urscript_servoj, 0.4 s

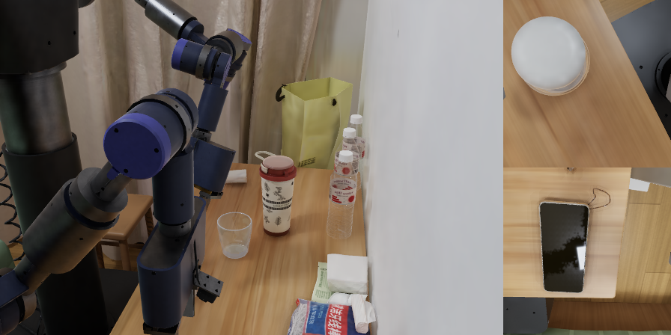R joints 118 -70 -69 -105 12 140 -5, 407 -467 190, -4 0 -100, 2 -100 0, 90. L joints 26 97 -13 -72 -76 74 28, 301 -137 157, -26 -35 -90, -88 46 7, 90. Camera 581 -943 680, -14 89 -44, 99 16 0
servoj([2.0604, -1.2144, -1.1957, -1.8263, 0.2128, 2.4482, -0.0881]) # right
rq_move(0) # right
servoj([0.4544, 1.6956, -0.2301, -1.2574, -1.3221, 1.2896, 0.4904]) # left
rq_move(0) # left

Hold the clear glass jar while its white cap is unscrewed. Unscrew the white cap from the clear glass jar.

servoj([0.3822, 1.6973, -0.1187, -1.1942, -1.4020, 1.1750, 0.5922]) # left
rq_move(3) # left
